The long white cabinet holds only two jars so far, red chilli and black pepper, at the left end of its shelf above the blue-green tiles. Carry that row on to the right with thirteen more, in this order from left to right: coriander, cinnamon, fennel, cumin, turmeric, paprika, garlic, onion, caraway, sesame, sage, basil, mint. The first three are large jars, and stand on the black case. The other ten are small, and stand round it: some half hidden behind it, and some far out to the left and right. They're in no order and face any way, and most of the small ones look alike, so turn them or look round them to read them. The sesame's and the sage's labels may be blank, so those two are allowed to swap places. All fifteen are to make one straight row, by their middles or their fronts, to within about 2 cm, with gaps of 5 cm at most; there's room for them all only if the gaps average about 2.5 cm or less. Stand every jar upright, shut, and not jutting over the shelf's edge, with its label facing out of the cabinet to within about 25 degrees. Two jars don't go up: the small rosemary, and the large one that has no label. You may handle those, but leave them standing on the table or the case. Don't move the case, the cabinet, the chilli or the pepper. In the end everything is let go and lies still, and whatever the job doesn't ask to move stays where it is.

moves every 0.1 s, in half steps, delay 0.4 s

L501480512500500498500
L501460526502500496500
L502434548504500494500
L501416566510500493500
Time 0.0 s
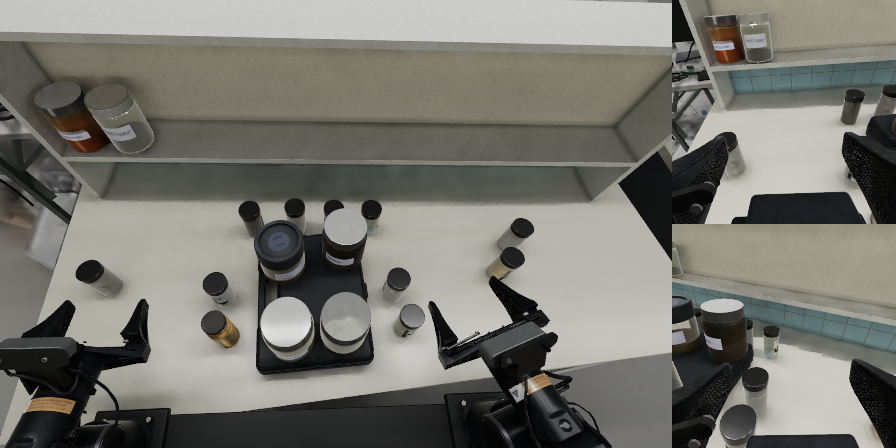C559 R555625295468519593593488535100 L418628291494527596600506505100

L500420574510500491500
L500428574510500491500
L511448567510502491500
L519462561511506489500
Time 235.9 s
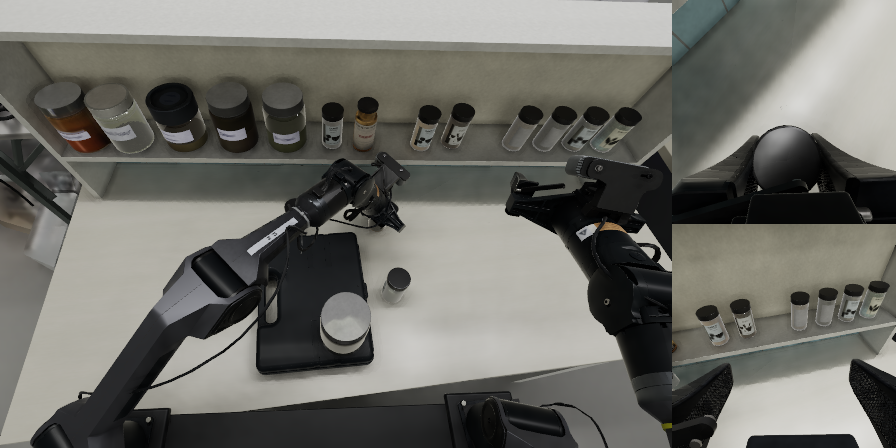C559 R585597328517540590598500481099 L532660356538586534566501425042

L498504498
L498504498
L498504498
L498504498
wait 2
L498502498500500502519
L498502498500500502519
L500504498500500502517
L500494504
L502482508
L501480510504500496500
L499482510
R483518511500494498471 L492470500
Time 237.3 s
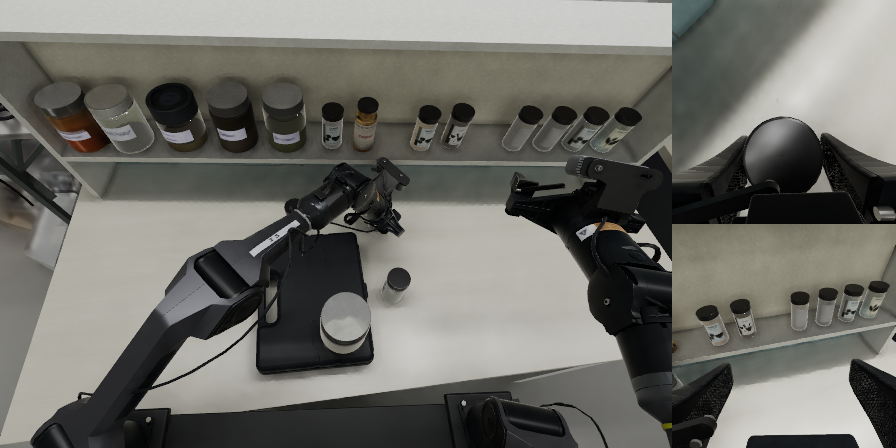C559 R585597328517540590598500481099 L532663354537587532565500424060

R467538522500488494471 L485456489
R459548528498484492482 L475438479
R459548528498482492500 L467424476
R463544526498484494500 L465424476
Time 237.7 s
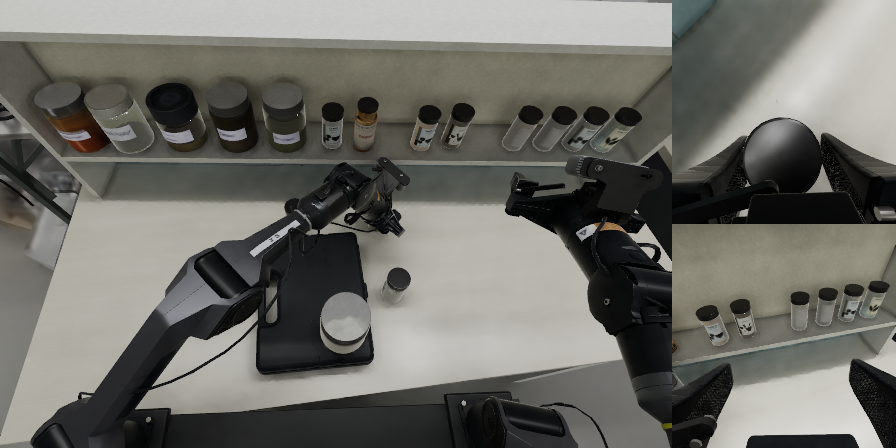C559 R585597328517540590598500482093 L532662354537587532565500424061

R461548528498482494500 L457428480504498496500
R457550528500480494500 L449432481504494498500
R465542524500482494500 L457448488504494498500
R461546524498478494500 L450454491506492496539
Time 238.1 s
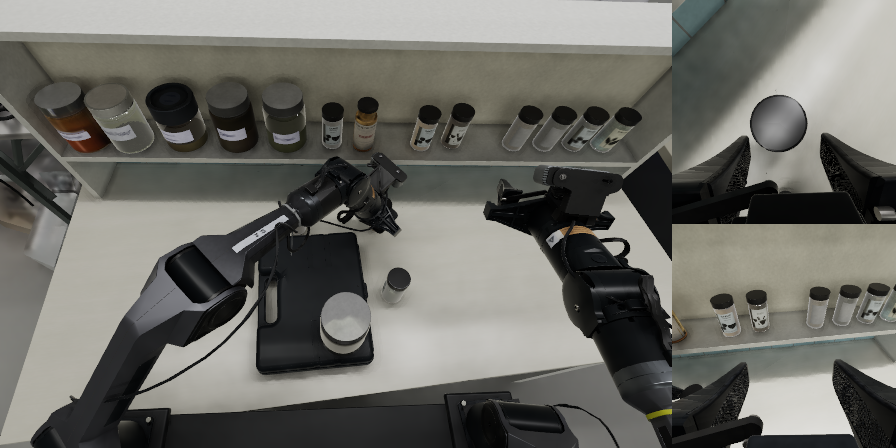C559 R579604331510539591599496490070 L528654350536588532565501424061

R455552526496474494500 L442458495506488496539
R446562529494466494500 L430460496506484494525
R441568527492462496500 L424458498506482494505
R439568525490456497500 L422460498508482494500
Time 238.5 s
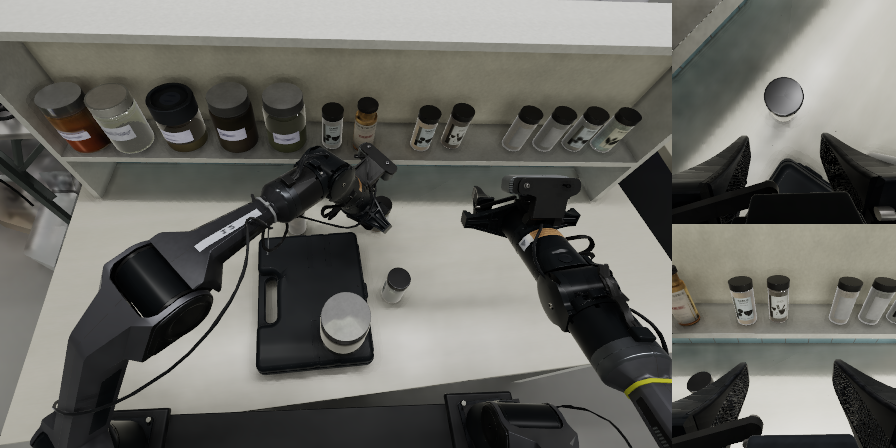C559 R573612335502540592600493501070 L521644345536587533566501425068

R445568523490454497500 L422464498508482494500
R449568521488454499500 L422466498510482493500
R449564519486452499500 L422466496510482493500
R453554522486452501500 L422466496510482493500
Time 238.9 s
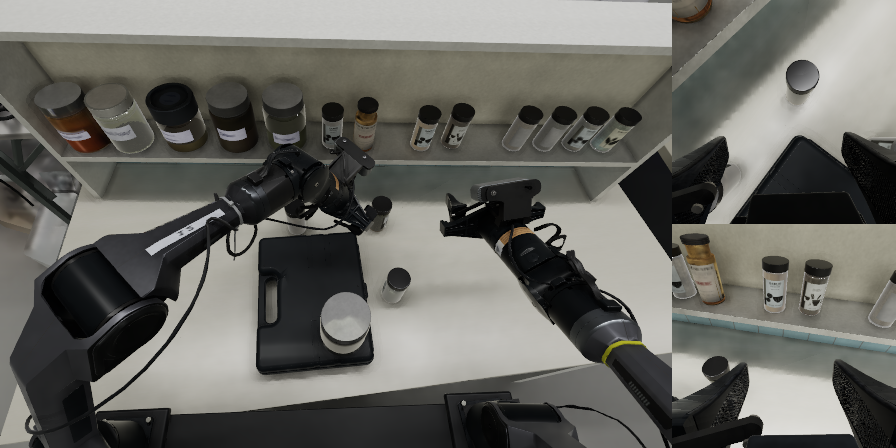C559 R565620339489542590598489517070 L511638344535586537570502429099

R455552520486452501500 L422464496510482493500
R457552516486452501500 L422466496510482493500
R461552514486452501500 L422466494510482493500
R461552514486454499500 L420468494512482493500
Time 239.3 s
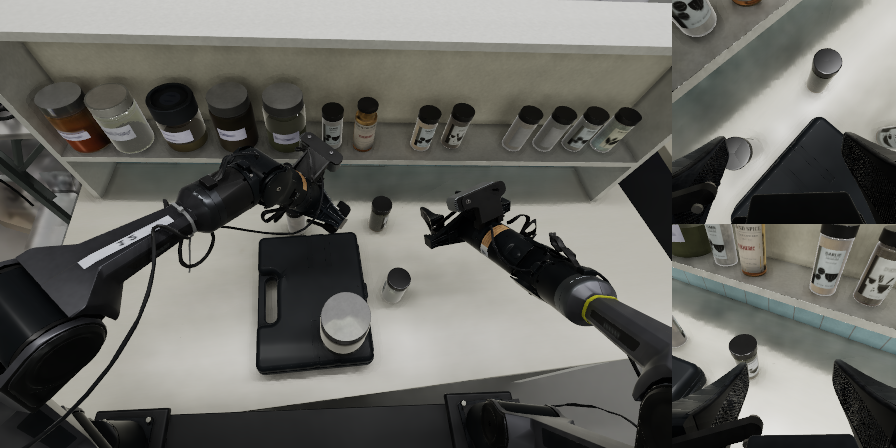C559 R556631341467548581590490543070 L499633342533584543576503435099

R461554514486458499500 L420468492512480493500
R457556518488466497500 L420470492512480493500
R451558522490472495500 L420470492512480493500
R463540516494482496500 L420470492512480493500
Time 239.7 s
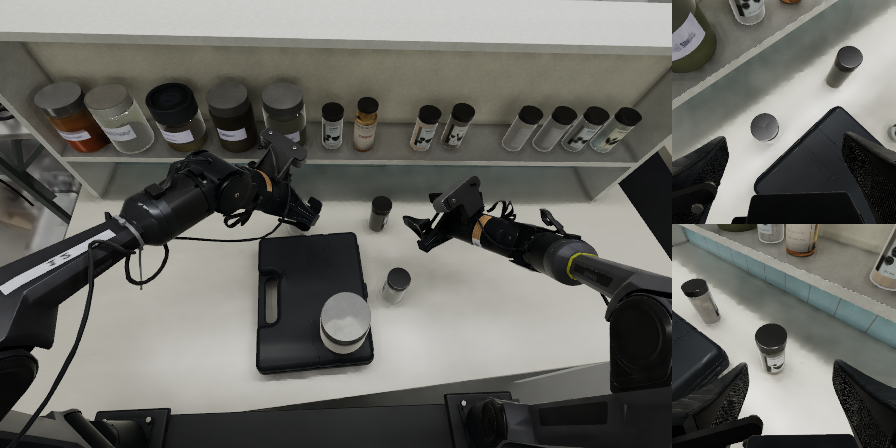C559 R547641344443554562572496569070 L484627340530581550582504443099

R481520511498492498500 L420470492514480493500
R498506506 L420472490514480493500
R502504506 L420472490514480493500
R502502506 L421472488514480493500
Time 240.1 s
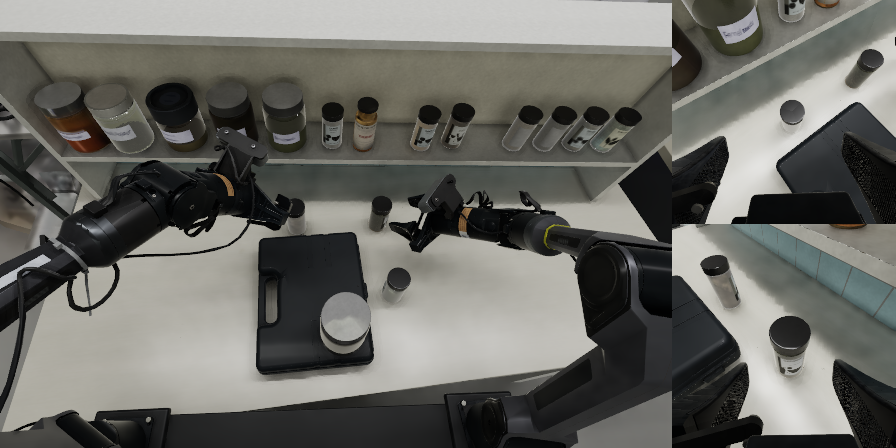C559 R540650347433558547558500582070 L471622338527577557588505452099

R502502506 L421472488514480493500
R502502504 L421472486514478493500
L421472486516478495500
L423472486516478495500
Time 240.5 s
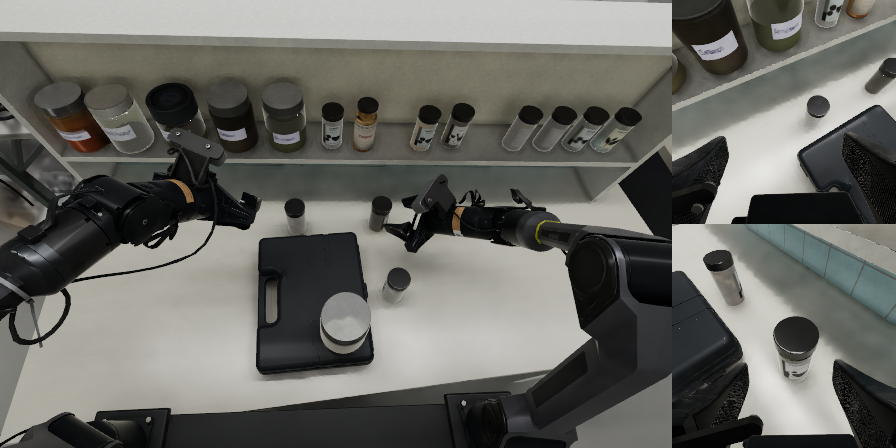C559 R539651347433558545556500583070 L460619336523573564592505461099

L421472486516478495500
L421472484516478495500
L421474482516478497500
L423474480518476497500
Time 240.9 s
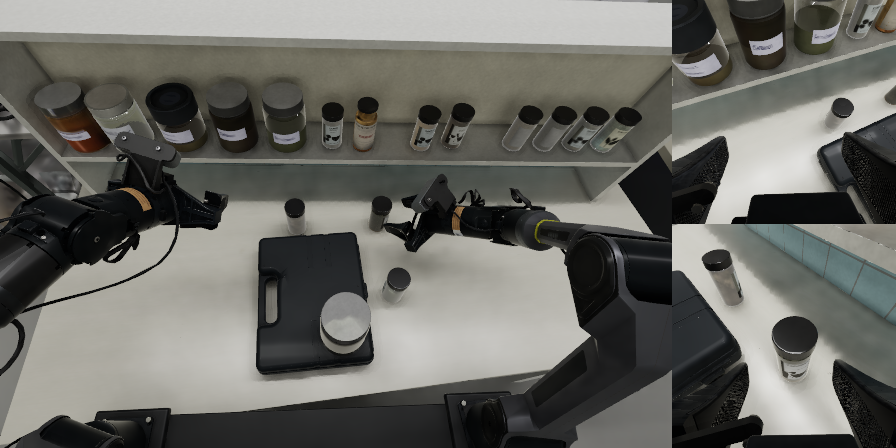C559 R539651348433559545556500583070 L445614333516567572596505474099

L423472480518476497500
L423472480518474497500
L421470480518474497500
L423472478518474497500
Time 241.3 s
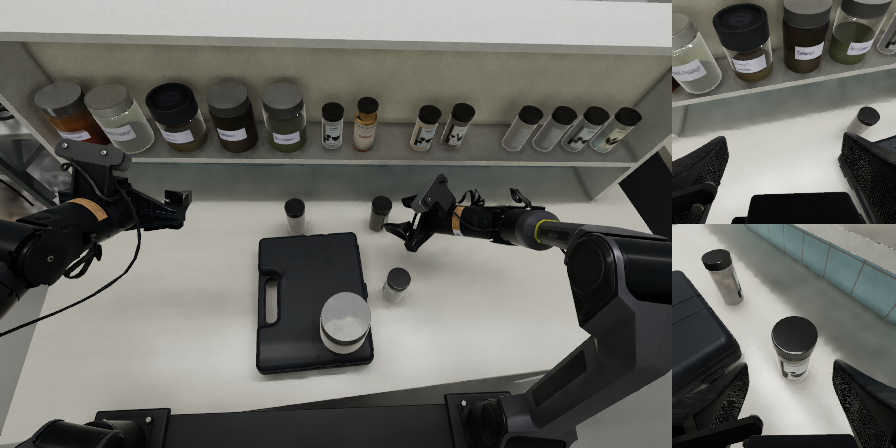C559 R539651348433559545556500583070 L432609330508561579599505487099

L423472478518474499500
L449480485514482499500
L455482486514484499500
L455482486512484499500
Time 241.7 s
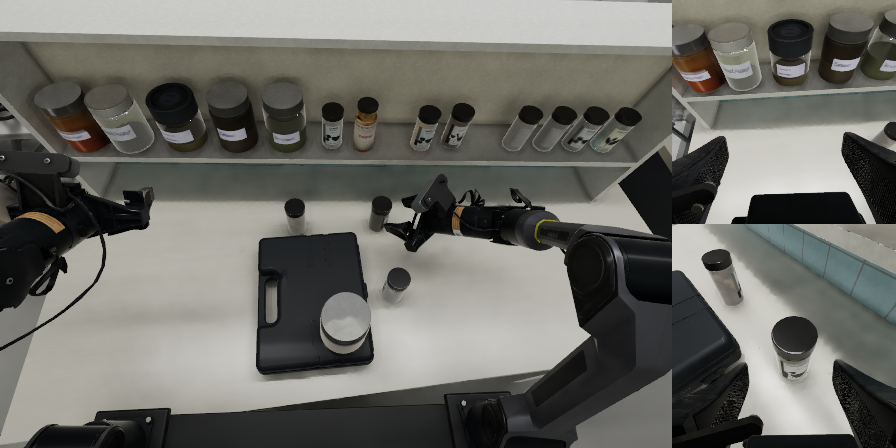C559 R539651348433559545556500583070 L419605326496554584600504502099

L453482486512482501500
L468486490510488501500
L474488493510490499500
L474490493508490500500
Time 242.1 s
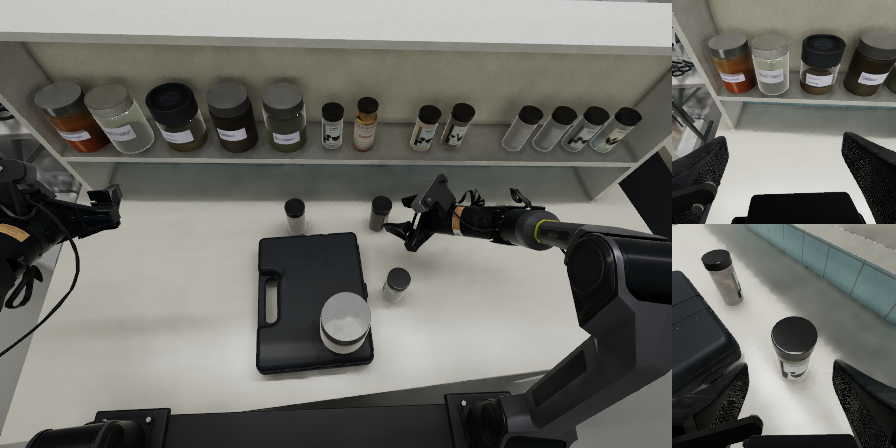C559 R539651348433558545556500583070 L410602323487549586599503513099

L474488493508490500500
L476490493508490500500
L478490495508490500500
L480492495508492498500
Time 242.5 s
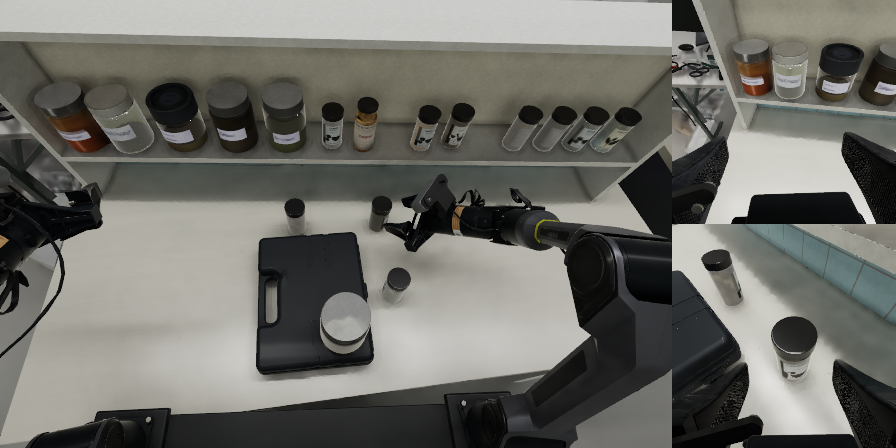C559 R539651348433558545556500583070 L404600321481545587598502520099

L480490495508492498500
L480492495508492500500
L488492497506496500500
L492496500
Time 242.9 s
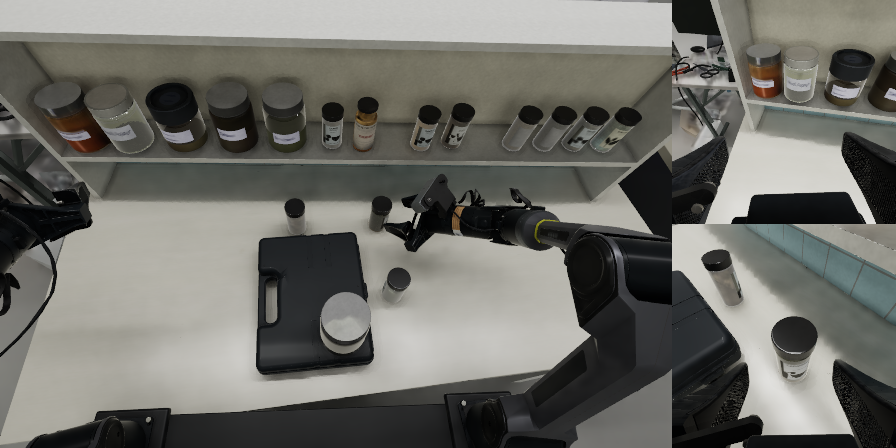C559 R539651348433558545556500583070 L401599320477543587597502525099

L496496500
L498496500
L496496500
L496496500
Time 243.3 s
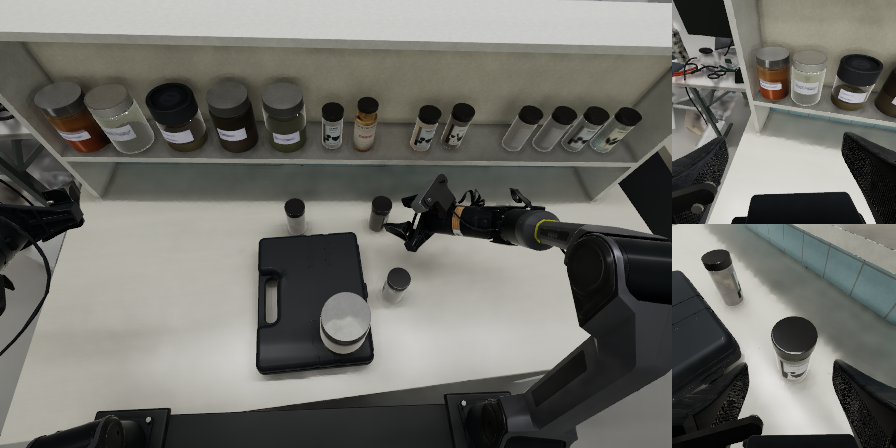C559 R539651348433558545556500583070 L399598319474542587596501528099

hold
hold
hold
hold
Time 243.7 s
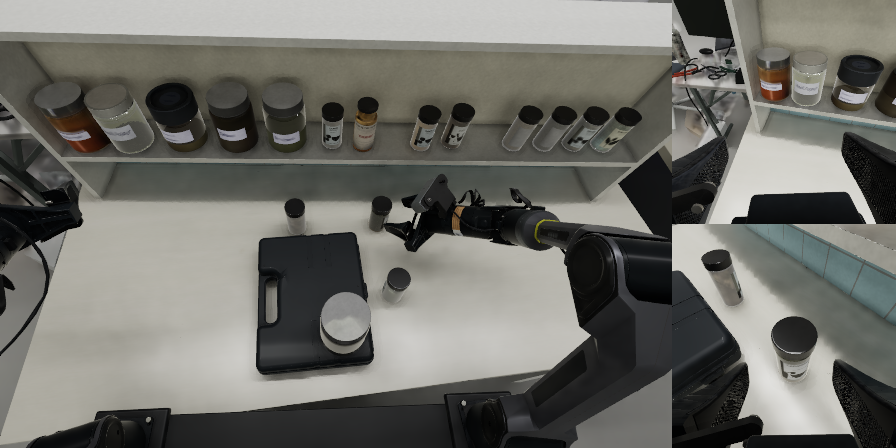C559 R539651348433558545556500583070 L399598319474541587596501528099

hold
R485510513
R473520529
R462524534
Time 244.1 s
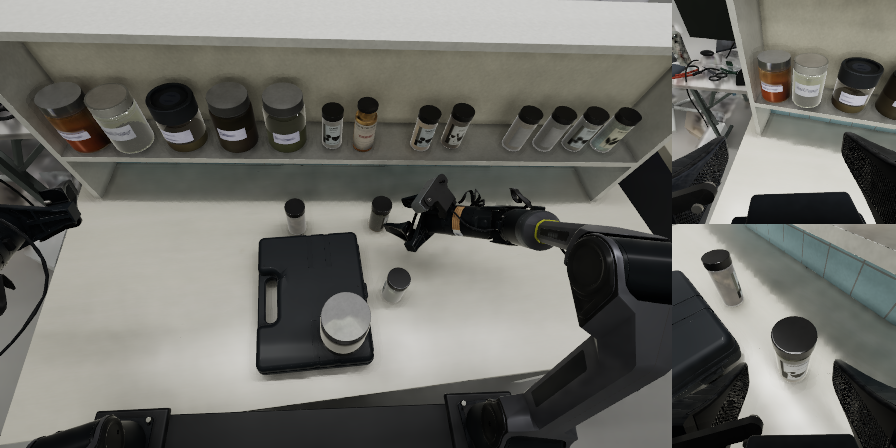C559 R539651348433558545556500583070 L398597319474540588596501528099

R460524532
R467518522
R473514519
R479510513
R484508509
